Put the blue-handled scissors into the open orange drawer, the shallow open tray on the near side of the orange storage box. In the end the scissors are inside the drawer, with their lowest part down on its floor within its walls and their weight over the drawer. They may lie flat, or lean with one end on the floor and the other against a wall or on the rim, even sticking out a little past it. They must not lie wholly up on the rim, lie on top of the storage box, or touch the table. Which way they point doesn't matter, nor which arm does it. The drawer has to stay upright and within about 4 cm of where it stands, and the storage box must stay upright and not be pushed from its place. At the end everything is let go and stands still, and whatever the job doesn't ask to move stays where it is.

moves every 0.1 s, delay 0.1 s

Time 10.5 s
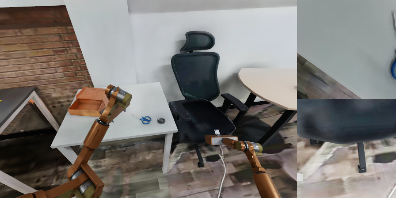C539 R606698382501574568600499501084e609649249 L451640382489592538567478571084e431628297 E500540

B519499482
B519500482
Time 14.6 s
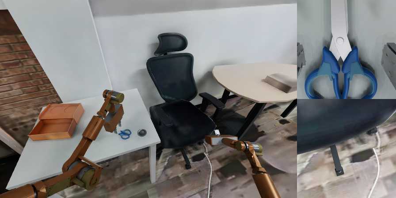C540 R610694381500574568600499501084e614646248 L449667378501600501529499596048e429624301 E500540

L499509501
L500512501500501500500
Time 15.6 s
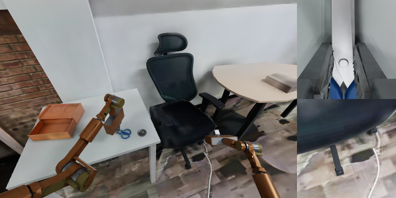C540 R610694381500574568600499501084e614646248 L448673378500600501530499596011e423625301 E500540

L500500500500500500490
L500495500
L500490500
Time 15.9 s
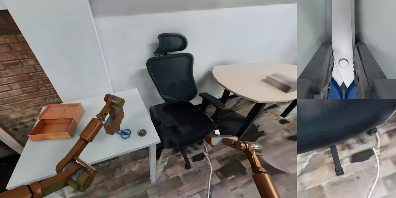C540 R610694381500574568600499501084e614646248 L448673378500600501530499596011e423625301 E500540

L500487500e489497508
L500486500e486496509
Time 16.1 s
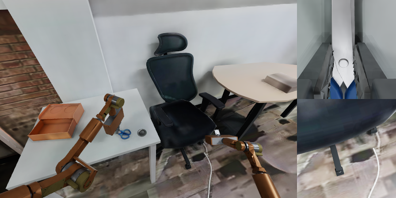C540 R610694381500574568600499501084e614646248 L448672377500600500529500596011e422625302 E500540

L499487501
L500487501
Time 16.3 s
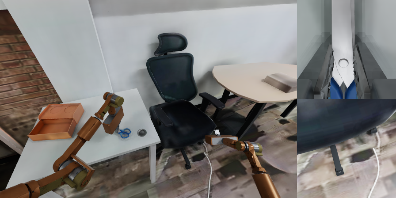C540 R610694381500574568600499501084e614646248 L448669377500600500529500596011e419625303 E500540

L500486500
L498486500e490496508
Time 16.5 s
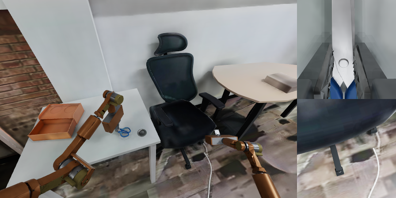C540 R610694381500574568600499501084e614646248 L448666377499600500529500596011e419624304 E500540

L498486500e488495509
L497486501
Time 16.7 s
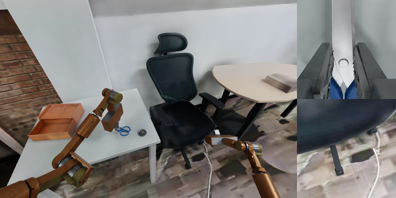C540 R610694381500574568600499501084e614646248 L448663377500600500529500596011e418623306 E500540

L498486501
L497487500
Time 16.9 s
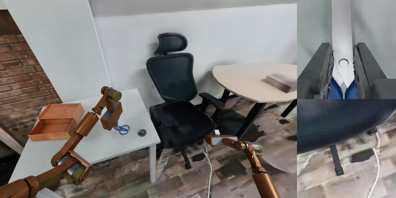C540 R610694381500574568600499501084e614646248 L447660377499600500529500596011e417622307 E500540

L497487500e491495507
L497487500e489494509
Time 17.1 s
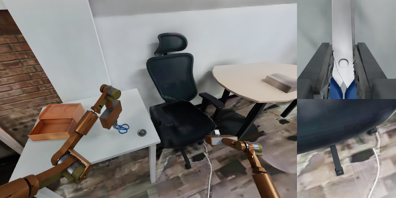C540 R610694381500574568600499501084e614646248 L447658377500600500529500596011e416621308 E500540

L498492500
L500498501
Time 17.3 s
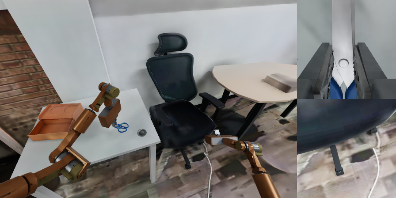C540 R610694381500574568600499501084e614646248 L446655377500600500529500596011e414621309 E500540

hold
hold
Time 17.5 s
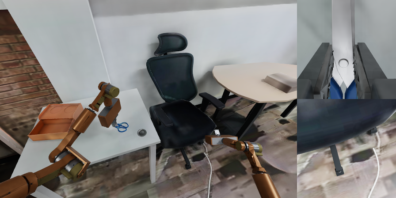C540 R610694381500574568600499501084e614646248 L446655378500600500529500596011e414620310 E500540

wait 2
L485501503499498500490e492500502
L446504511498494500490e471500504
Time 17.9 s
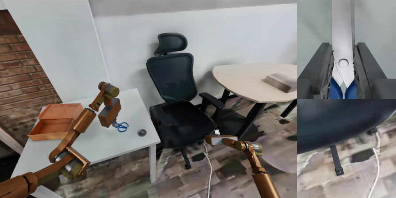C540 R610694381500574568600499501084e614646248 L445655378500600500529500596011e413620310 E500540

L398505518498489501490e445500506
L362501516498485501490e426496504
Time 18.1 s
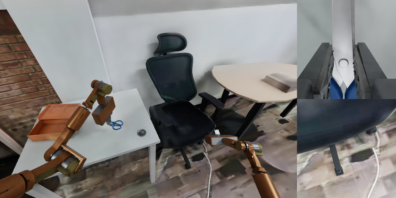C540 R610694381500574568600499501084e614646248 L431654382500600500524500597011e405620312 E500540

L342493507498482500490e416491499
L340483496500482500490e415486494
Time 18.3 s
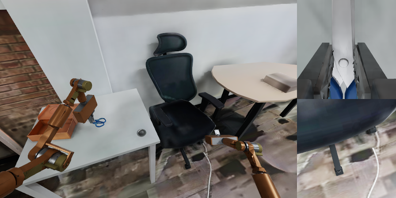C540 R610694381500574568600499501084e614646248 L399654386500600498512502599011e388619312 E500540

L356476487502484501490e423484488
L387476483503488501490e439484487
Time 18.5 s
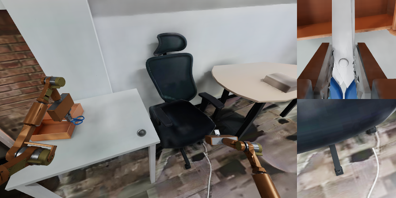C540 R610694381500574568600499501084e614646248 L365650385500600499499501600011e371616311 E500540

L432483487502493500490e463489491
L475493494501497500490e486495496
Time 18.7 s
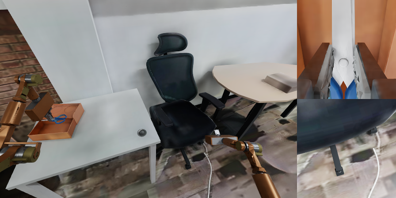C540 R610694381500574568600499501084e614646248 L344646382500600500491500600011e360613309 E500540

L497499499
hold
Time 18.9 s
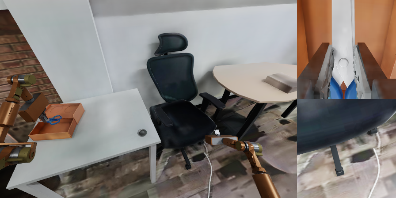C540 R610694381500574568600499501084e614646248 L340646381500600500490500599011e357613308 E500540

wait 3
L500506501
L500511501
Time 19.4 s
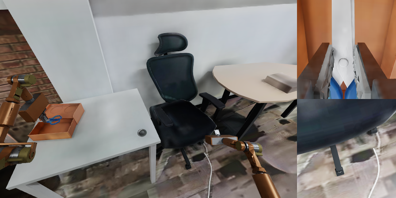C540 R610694381500574568600499501084e614646248 L340646381500600500490500599011e357613308 E500540

L500509500
L501510500
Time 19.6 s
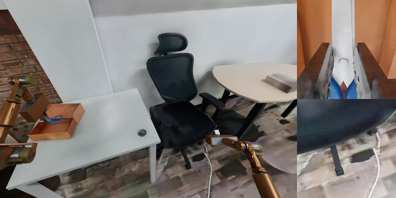C540 R610694381500574568600499501084e614646248 L341647381500600501490499599011e357613308 E500540

L500512501
L500514500
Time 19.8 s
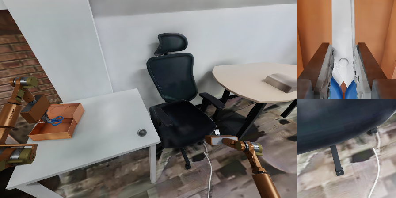C540 R610694381500574568600499501084e614646248 L341649382500600501490499599011e357614307 E500540

L500513500
L501513500
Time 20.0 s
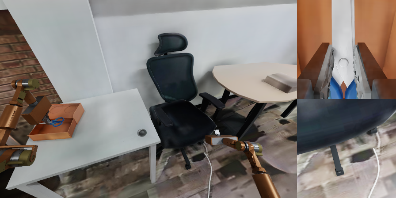C540 R610694381500574568600499501084e614646248 L341652382500600501490499600011e358615306 E500540

L501513501
L500514501
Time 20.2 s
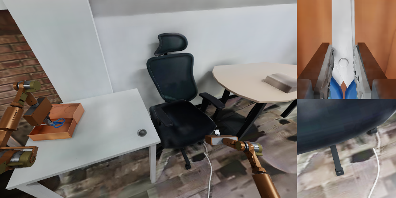C540 R610694381500574568600499501084e614646248 L341655382500600501490499600011e358616305 E500540

L500513500
L500512500
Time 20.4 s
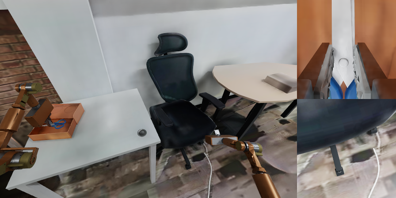C540 R610694381500574568600499501084e614646248 L341658382500600501490499600011e358616305 E500540

L500513500
L500514500
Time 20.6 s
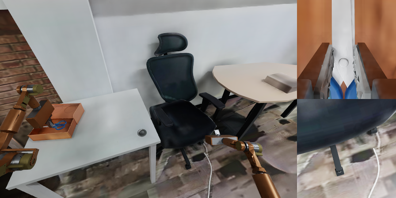C540 R610694381500574568600499501084e614646248 L341661382500600501490499600011e358617304 E500540

L500513500
L501513500
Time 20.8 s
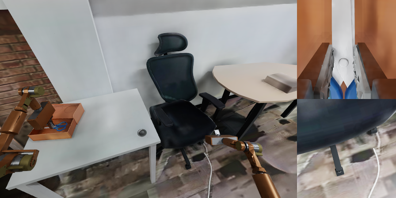C540 R610694381500574568600499501084e614646248 L341664382500600501490499600011e359618303 E500540

L501513500
L500509500
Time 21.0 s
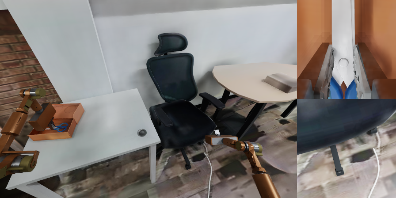C540 R610694381500574568600499501084e614646248 L341667382500600501490499600011e359619303 E500540

L500506500
L500506500
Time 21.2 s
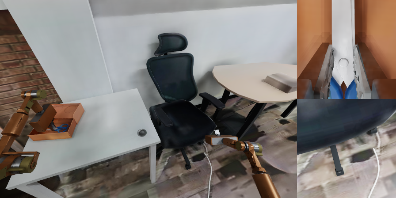C540 R610694381500574568600499501084e614646248 L341668382500600501490499600011e359619302 E500540

L500504500500500500522
L500501500500500500522
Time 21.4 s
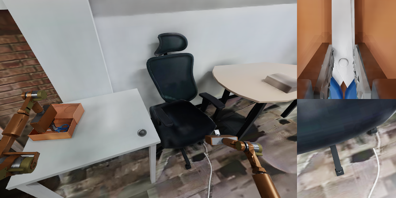C540 R610694381500574568600499501084e614646248 L341670382500600501490499600017e359619302 E500540

L500500501500500500510
hold
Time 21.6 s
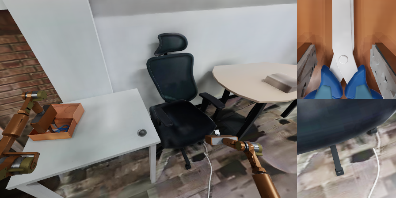C540 R610694381500574568600499501084e614646248 L341670382500600501490499599033e359619302 E500540

hold
hold
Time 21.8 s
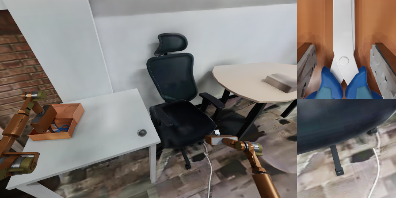C540 R610694381500574568600499501084e614646248 L341670382500600501490499599033e359619302 E500540

L500493500500500500509
L501488500500500500509
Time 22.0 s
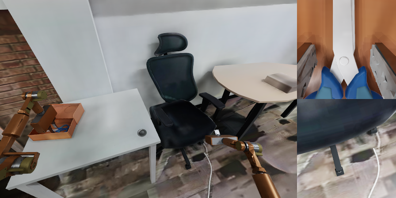C540 R610694381500574568600499501084e614646248 L341670381500600500490500599036e359619302 E500540

L501493501
L500492501
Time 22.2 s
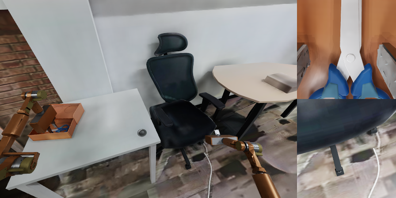C540 R610694381500574568600499501084e614646248 L341669381500600499490501600042e359619302 E500540

L500487500
L500486500
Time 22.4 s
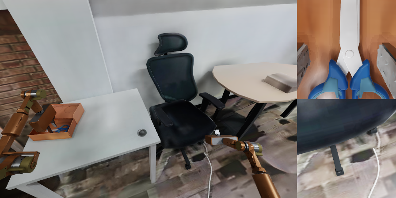C540 R610694381500574568600499501084e614646248 L341667381500600499490501600042e359619302 E500540

L500487501
L500490501
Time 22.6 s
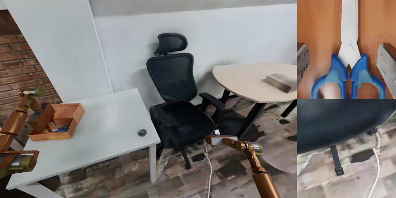C540 R610694381500574568600499501084e614646248 L341664381500600499490501600042e359618303 E500540

L500490500500500500510
L501487500500500500510
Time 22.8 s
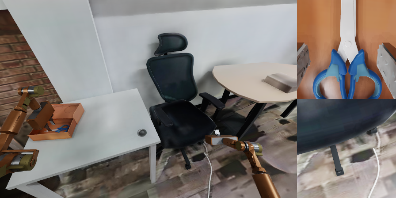C540 R610694381500574568600499501084e614646248 L341662381500600499490501599046e359617304 E500540

L501486501
L500488501
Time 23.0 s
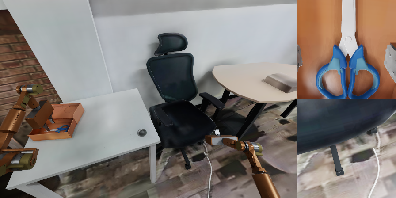C540 R610694381500574568600499501084e614646248 L341659381500600499490501599052e358617304 E500540

L500488501500500500532
L500487500500500500532
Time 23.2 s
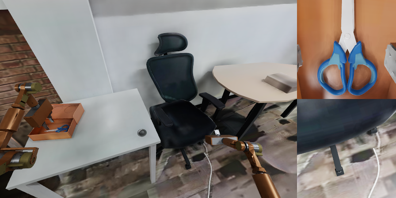C540 R610694381500574568600499501084e614646248 L341656381500600499490501600062e358616305 E500540

L500486500500500500512
L500488501
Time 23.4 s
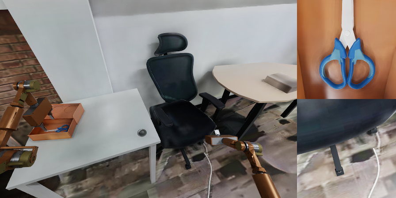C540 R610694381500574568600499501084e614646248 L341653381500600499490501600084e358615306 E500540

L500494501
hold
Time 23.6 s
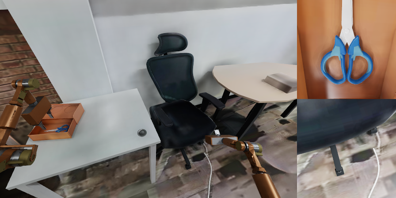C540 R610694381500574568600499501084e614646248 L341651381500600499490500600084e358614307 E500540

hold
hold
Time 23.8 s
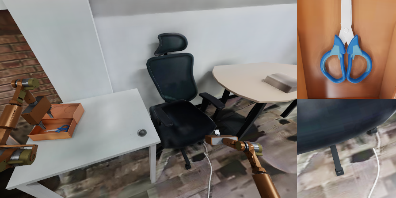C540 R610694381500574568600499501084e614646248 L341651381500600500490500600084e358614307 E500540

hold
hold
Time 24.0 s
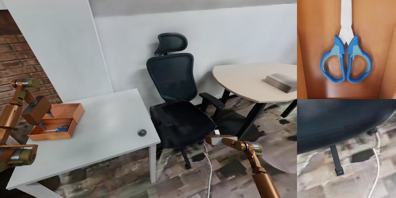C540 R610694381500574568600499501084e614646248 L341651381500600500490500600084e358614307 E500540

hold
hold
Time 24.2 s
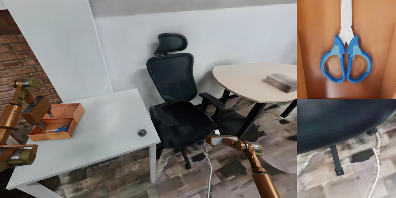C540 R610694381500574568600499501084e614646248 L341651381500600500490500600084e358614307 E500540

hold
hold
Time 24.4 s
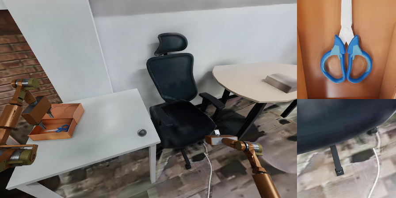C540 R610694381500574568600499501084e614646248 L341651381500600500490500600084e358614307 E500540

hold
hold
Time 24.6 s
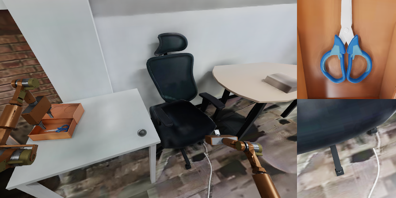C540 R610694381500574568600499501084e614646248 L341651381500600500490500600084e358614307 E500540

hold
hold
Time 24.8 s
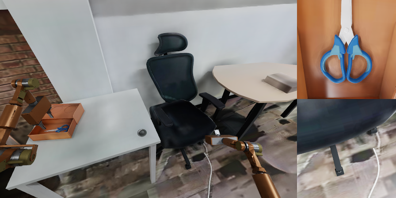C540 R610694381500574568600499501084e614646248 L341651381500600500490500600084e358614307 E500540

done
